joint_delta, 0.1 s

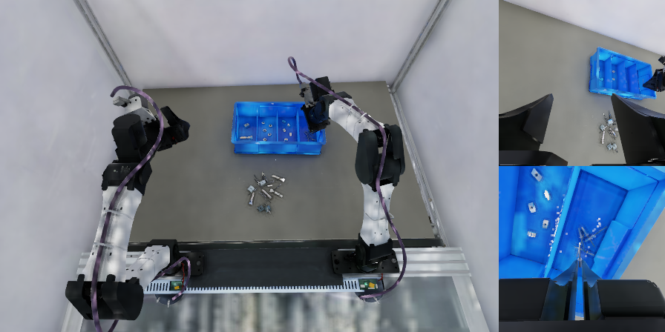R joints 14 122 99 -41 -1 -4, 475 -184 72, 42 14 -90, 31 -95 0, 5. L joints -2 56 59 -25 7 -23, 332 267 300, 92 -14 -37, 2 -92 39, 84. Camera -149 21 952, 47 3 -88, -1 -100 -4

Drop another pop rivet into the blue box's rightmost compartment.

R500497498502501500495
